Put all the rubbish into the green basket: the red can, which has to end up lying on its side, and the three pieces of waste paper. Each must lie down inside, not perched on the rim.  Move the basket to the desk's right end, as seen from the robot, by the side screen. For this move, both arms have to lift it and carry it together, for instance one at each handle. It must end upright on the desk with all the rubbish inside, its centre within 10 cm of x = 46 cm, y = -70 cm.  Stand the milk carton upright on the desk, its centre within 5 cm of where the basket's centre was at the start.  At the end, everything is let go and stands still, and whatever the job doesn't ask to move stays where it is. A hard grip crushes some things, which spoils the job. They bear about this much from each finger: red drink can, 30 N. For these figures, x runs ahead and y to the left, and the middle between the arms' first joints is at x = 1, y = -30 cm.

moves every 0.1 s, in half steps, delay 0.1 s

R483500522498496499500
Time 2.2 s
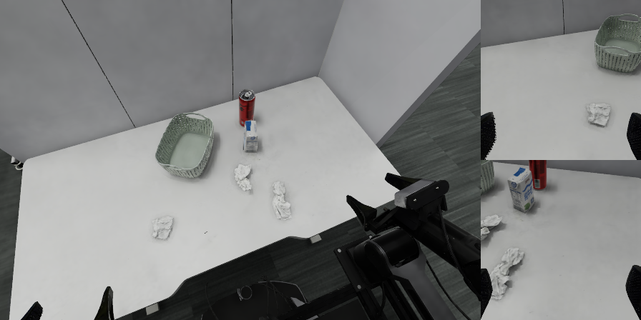C560 R566621305464549580589491545100 L428614253478546586597509520100

R467498541494492498500
R455498562495488496493
R449498573495488496493
R454498572495488496500
R455498575496488499492
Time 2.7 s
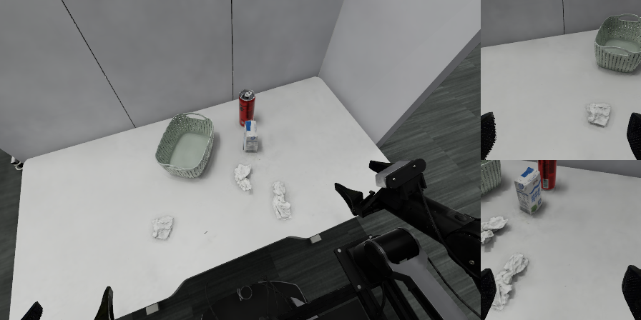C560 R560621314460553575585491552094 L428614253478546586597509520100

R456496577496488499492
R454492581498486499500
R469486559502490501500
R470486562502490501500
R466488568500490500500
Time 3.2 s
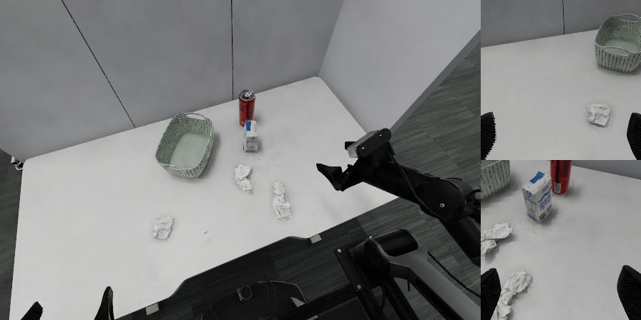C560 R551622327455558568580492560087 L428614253478546586597509520100

R461490580500488500500
R459494585500488500500
R459498585500486500500
R461500588500488500500
R475498561500492500500
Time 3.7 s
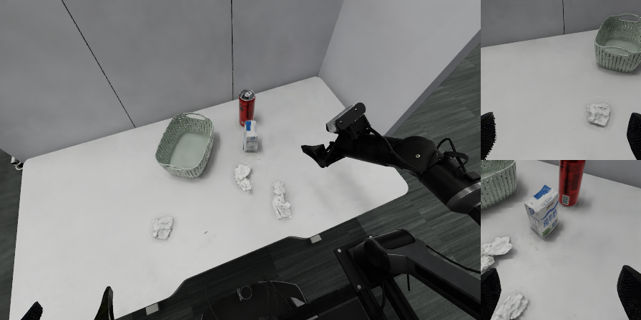C560 R543623341449561561573494568087 L428614253478546586597509520100

R475500561500492500500
R470504568500490500500
R465508581500488500500
R476504557501492503500
R476506557501490503500
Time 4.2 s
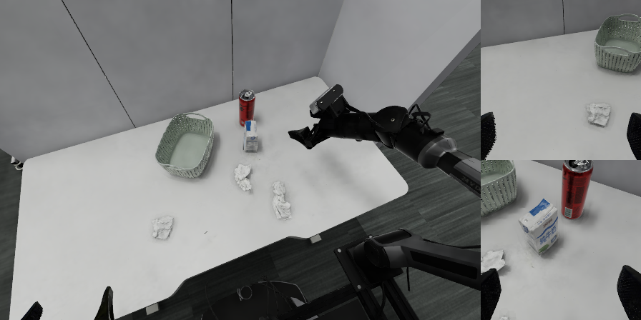C560 R536626354445563555568495573087 L428614253478546586597509520100

R471510566501488503500
R465516576499486504500
R462520578498484506500
R460522577500482506500
R461522575500482506500
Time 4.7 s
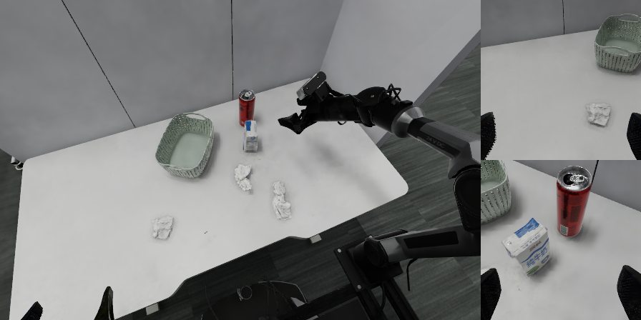C560 R530630369440563550562497578087 L428614253478546586597509520100

R459524574502482507500
R460524572501482509500
R462524567503482510500
R473516548502486507500
R474514535502488507500
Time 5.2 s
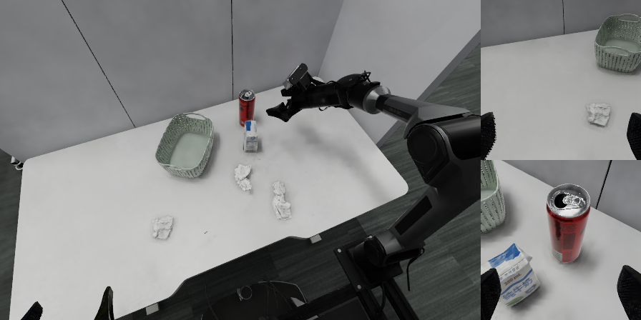C560 R522637383433560543553499585087 L428614253478546586597509520100

R474512529502490507500
R473512526502490505500
R474510522502490505500
R477508517500492504500
R478504513500492504500
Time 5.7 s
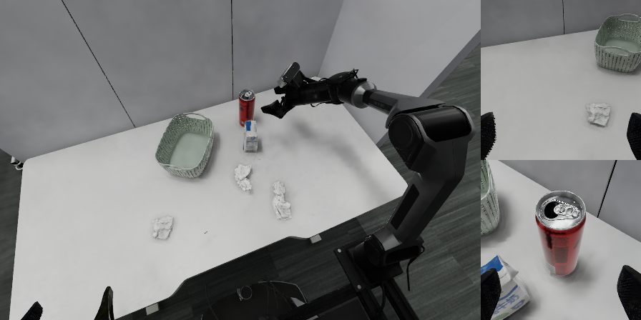C560 R519641390429559540548499587087 L428614253478546586597509520100

R479504509500492504500
R479502509500492504500
R480502507500492504500
R482502508500494504500
R485500505500494504500
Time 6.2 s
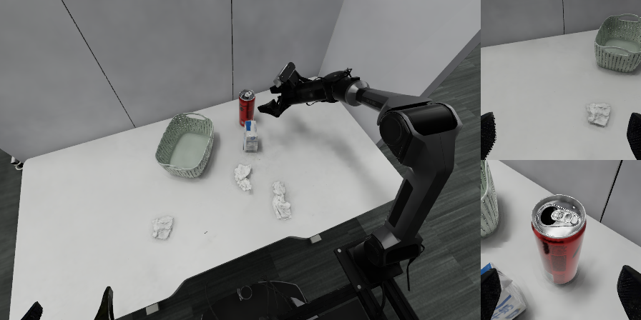C560 R516643392428558538546499589087 L428614253478546586597509520100

R489496502500496504500
R490494498
R492494499
R492494499
R492494499
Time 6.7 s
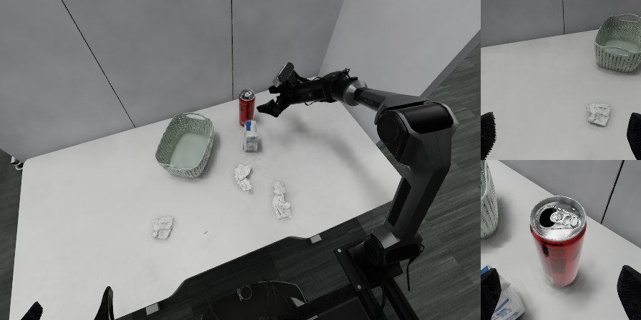C560 R516643393427558537545500589087 L428614253478546586597509520100

R494496500
R496498499
hold
hold
hold
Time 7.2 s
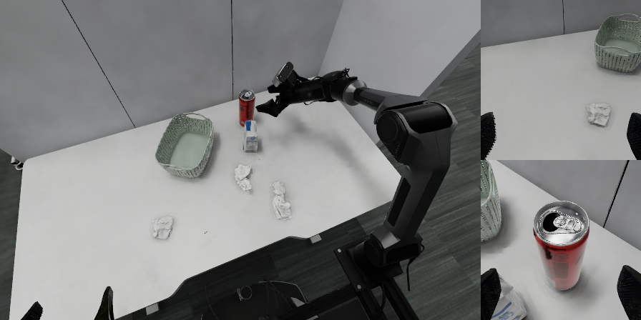C560 R515643392426556536544500590087 L428614253478546586597509520100

hold
R482510508
R466522517
R452530525
R448536532
R451534533
R456530531502506501500
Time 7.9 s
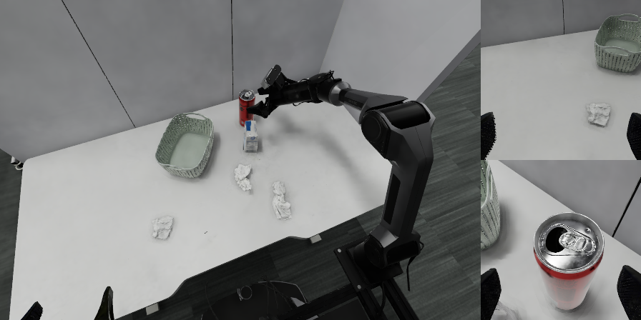C560 R506648395425556534542500591087 L428614253478546586597509520100

R467524526502506501495
R474518524502506501495
R488510519502504501491
R498502512500504500491
R503500510500504500491
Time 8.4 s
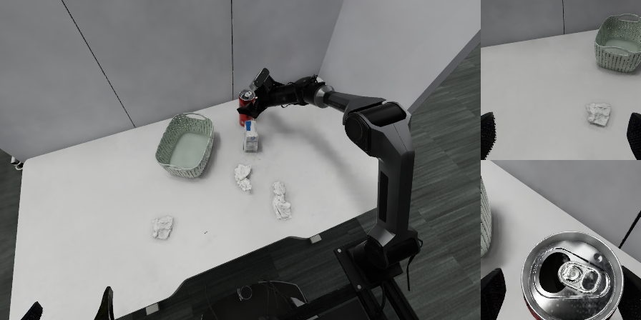C560 R499653399425556535542500591077 L428614253478546586597509520100

R505498508500504500491
R506500507501504498491
R506500507501504498491
R504500506501504498491
R505500504501502498491
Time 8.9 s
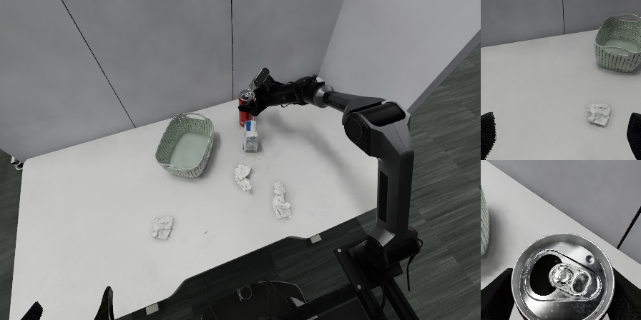C560 R499653399425555536543500590061 L428614253478546586597509520100

R504498501501500498491
R502498501501500498491
R500498500500500500495
R500498500502500501495
R502480501502500501495
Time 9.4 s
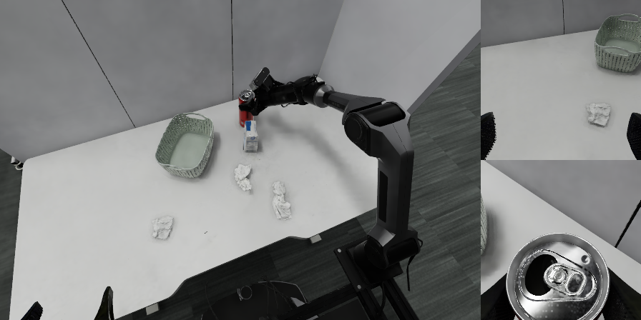C560 R499653400425556536544500590056 L428614253478546586597509520100

R501462498500500500506
R501434498
R500408500
R499428497
R498460495
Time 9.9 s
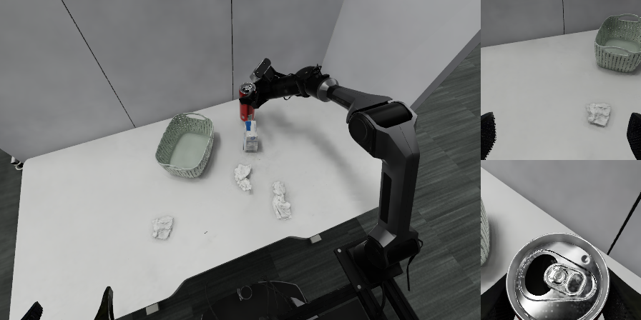C560 R500644401426556537545499589056 L428614253478546586597509520100

R497486492
R497496492
R496496494
R498494495
R498494495
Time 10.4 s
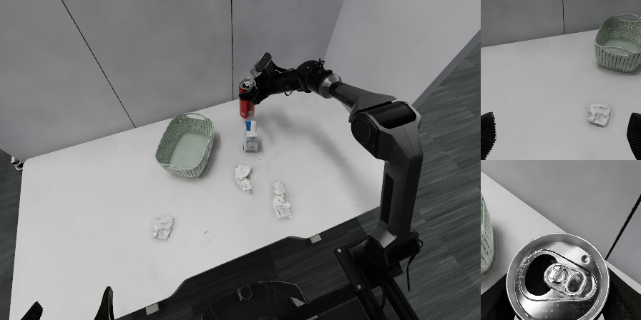C560 R500641400426556537544499590056 L428614253478546586597509520100

R499496497
R498496499
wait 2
R483488489507494494500
R466480477512488490500
R447470465517482483500
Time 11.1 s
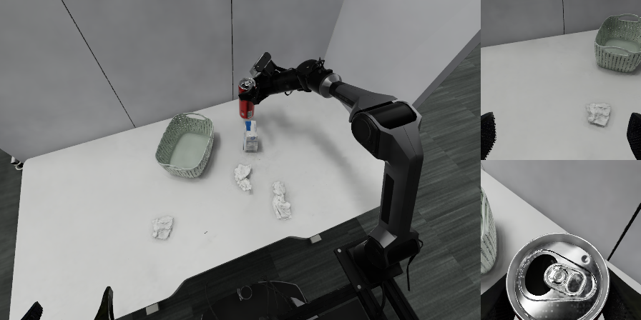C560 R499640399426557536542498591056 L428614253478546586597509520100

R437466457520478480500
R449472466517482483500
R451474465519482484500
R448474461520480482500
R451474465517482483500
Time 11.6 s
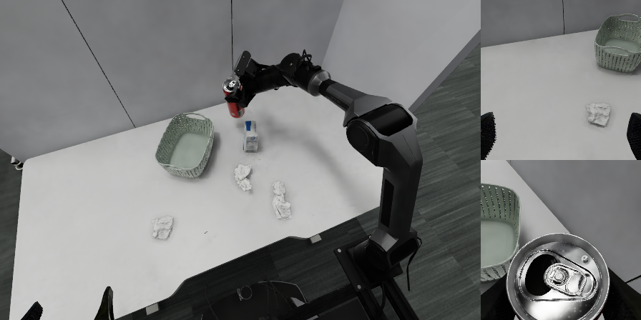C560 R487633391427561532527482595056 L428614253478546586597509520100

R445472458519480484500
R442470455520480482500
R449474459520482482500
R444480455520482482500
R442486455522480481500
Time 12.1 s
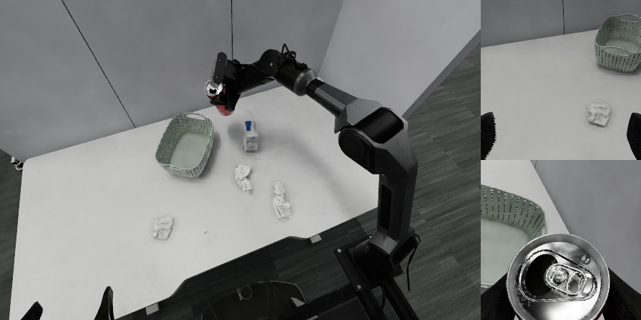C560 R475627382430565530509467594056 L428614253478546586597509520100

R447492459519482484500
R443506457520482482500
R440522456519480479500
R445530460516482480500
R443540459516482480500
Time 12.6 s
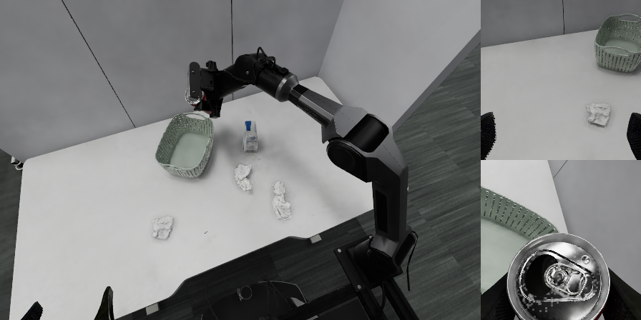C560 R464624372434569530490453588056 L428614253478546586597509520100

R441546458518482481500
R439552458518482481500
R440560460520482482500
R442566465520482482500
R444570468520482482500
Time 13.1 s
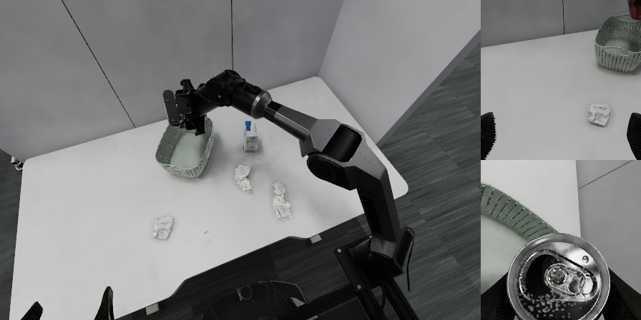C560 R452632363439574529471446579056 L428614253478546586597509520100

R458550482515488489500
R461556490517488489500
R463566495519486488500
R460574498522484487500
R467560496519486490500
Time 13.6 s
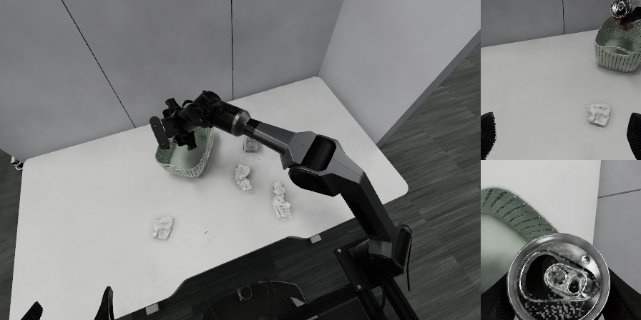C560 R444644358444577531458442570056 L428614253478546586597509520100

R475552499516488491500
R482544504515490493500
R483542504515490495500
R486542503512490496500
R487538501510492495500
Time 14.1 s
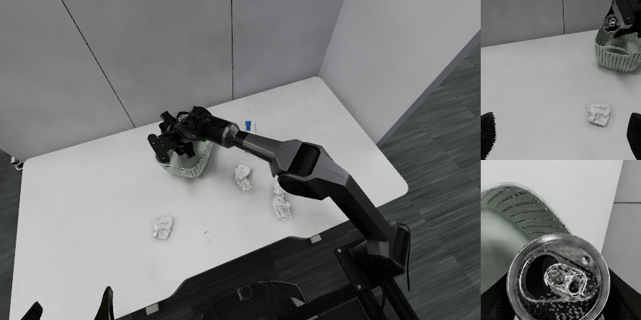C560 R441653358447578534449439561056 L428614253478546586597509520100

R489538500508492495500
R490536498508494497500
R489530500508494497500
R489526500507494498500
R489530500508494497500
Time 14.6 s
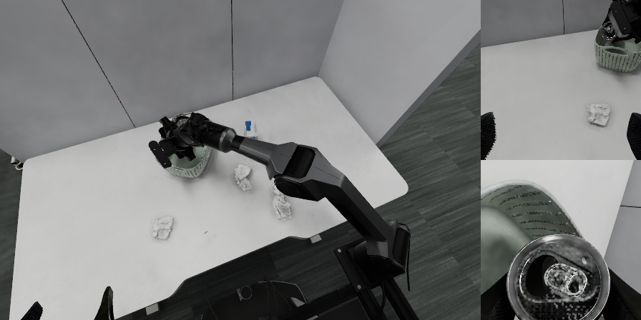C560 R440658358448578535445438557056 L428614253478546586597509520100

R491524501507494498500
R491518501504496500514
R492510499504496501512
R492510499504496501506
R492510499
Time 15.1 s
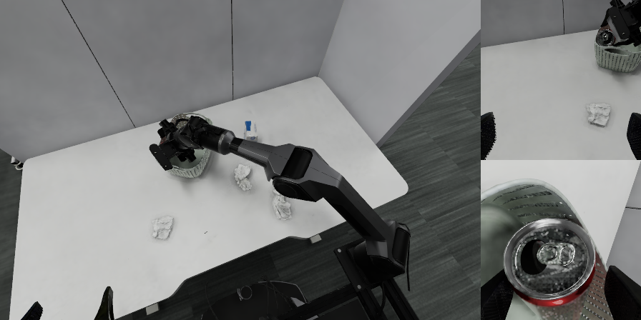C560 R440660358449578536444438555067 L428614253478546586597509520100

R494512500
R496512499
R499512497
R501510498
R501506498
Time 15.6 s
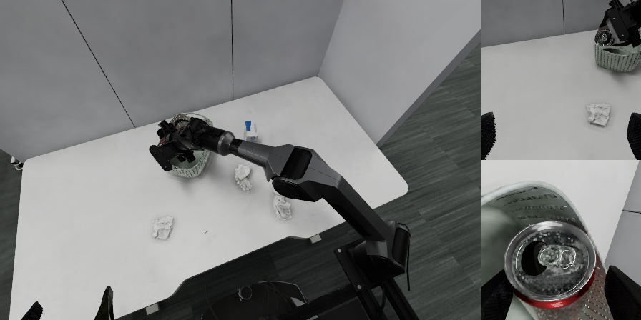C560 R439661358447577536443437553067 L428614253478546586597509520100

hold
hold
hold
hold
R516476497 L495508509494496493500
R532452495 L489516517490490488500
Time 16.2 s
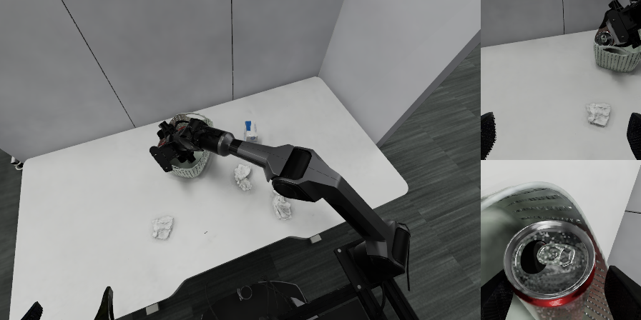C560 R439662358448578536443437553067 L428615253478547586598509520100

R547432490496512505500 L483526528484484479500
R554416493492522510500 L480532537482480474500
R544434497492522510500 L482528530486484480500
R550450491488530510500 L481530533484480479493
R563460485481536510500 L481536538479478475493
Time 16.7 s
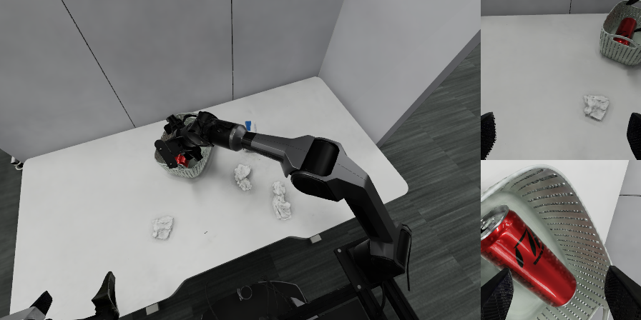C560 R448651355450578537448439560067 L426620258478558578596498529098

R575470477477544510500 L483544545477474470492
R579472472477546510500 L486546548478472468495
R580482470476546512500 L492546550478470468500
R579490466476546512500 L498544551478468468500
R552492477484532509500 L497526535486476482500
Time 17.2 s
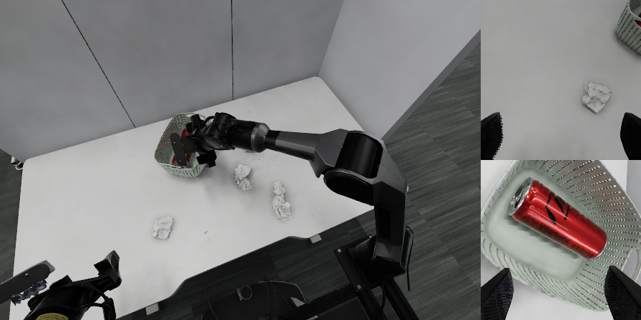C560 R464647349457582538472448580067 L424629267481576562587485546089

R552496477486532510500 L499518538489476485500
R559500473484534509500 L503522544487476482500
R549498478486528508500 L503518537491480484500
R552500477486530508500 L506522541491478484500
R559504473484534509500 L513530545486474482500
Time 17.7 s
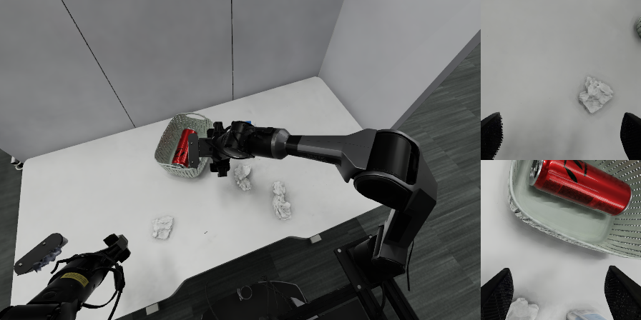C560 R476649343463585538492456589067 L424636273482585549576481561089

R552504477486530510500 L513524539489476483500
R554506476486532510500 L514526542489476485500
R562508472486534510500 L517532545485474484500
R552506477488530508500 L517526541488478487500
R555508474486532508500 L521532542488476487500
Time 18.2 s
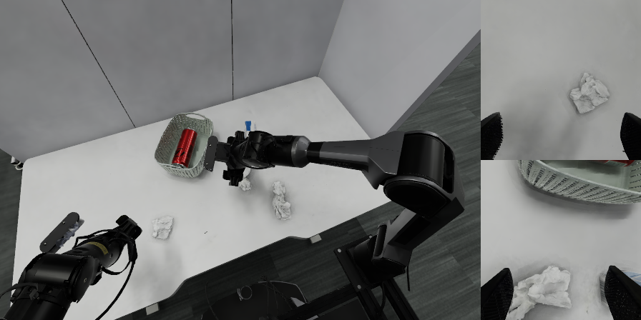C560 R488651337467587537514466593067 L428643281485592535563481576089

R561510469486534510500 L526536544487472484500
R553508473488530508500 L524530539488476487500
R557510472488532508500 L528534540486474486500
R561512469486534510500 L531542542485470484500
R553510473488530508500 L527538536486474486500
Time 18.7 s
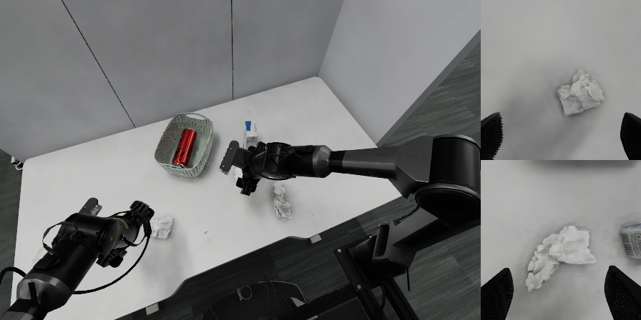C560 R500654331472589536535475590067 L432651288489597523548485586089

R556512472486532508500 L528542534486472486500
R563514468486536508500 L530548535484470485500
R555512474488530508500 L527544531485472488500
R558514471488532508500 L522552526485472488500
R561516468488534508500 L518564520483470487500
